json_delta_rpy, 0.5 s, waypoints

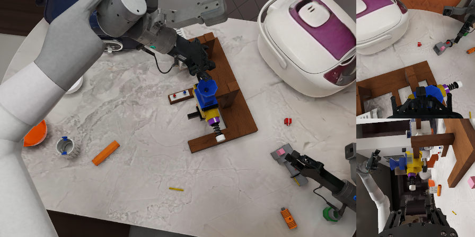R 366 -262 170, 45 89 3, -2 4 -100, 33. L 520 7 331, 8 -72 -69, -98 -20 10, 0. Camera 178 29 949, 30 5 -95, 16 -99 0

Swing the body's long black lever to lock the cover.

{"right": {"rotation": {"roll": 0.1, "pitch": 0.0, "yaw": 0.1}, "grip": 0.49}, "left": {"position": {"x": 44.9, "y": 32.1, "z": -59.4}, "rotation": {"roll": 12.1, "pitch": 2.0, "yaw": -5.6}}}
